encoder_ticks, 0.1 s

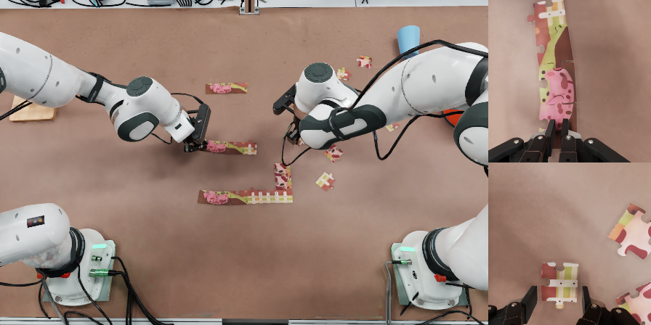R joints 32 24 9 -129 -7 151 0, 396 -171 23, -1 -2 -100, 73 -68 1, 56. L joints 16 36 -46 -141 34 170 44, 368 167 16, -5 -36 -93, -98 18 -1, 12. Camera -87 6 1038, 35 2 -94, 1 -100 -2
2408,2322,2156,585,1969,3761,2051,56,2229,2455,1521,446,2435,3986,2551,12

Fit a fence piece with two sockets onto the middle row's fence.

2405,2314,2157,566,1977,3785,2065,56,2227,2458,1524,445,2435,3985,2551,12
